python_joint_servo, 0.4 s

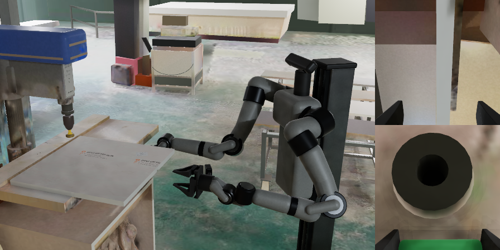R joints -17 -23 37 -85 -26 56 0, 629 -332 -178, 53 -31 -79, -52 -85 -1, 54. L joints 15 40 -5 -136 -58 -11 -12, 537 90 16, 82 -57 -1, 0 1 -100, 49. Torso joints 480. Base. Camera 835 1438 718, -23 -91 -34, -97 24 0
right.servo_j([-0.294, -0.409, 0.650, -1.488, -0.460, 0.978, 0.002])
right.gripper.move(0.054)
left.servo_j([0.254, 0.703, -0.090, -2.365, -1.013, -0.186, -0.209])
left.gripper.move(0.049)
torso.move(0.480)
base.move(0.000, 0.000, 0.000)

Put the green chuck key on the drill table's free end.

right.servo_j([-0.234, -0.393, 0.631, -1.588, -0.473, 1.013, -0.060])
right.gripper.move(0.013)
left.gripper.move(0.050)
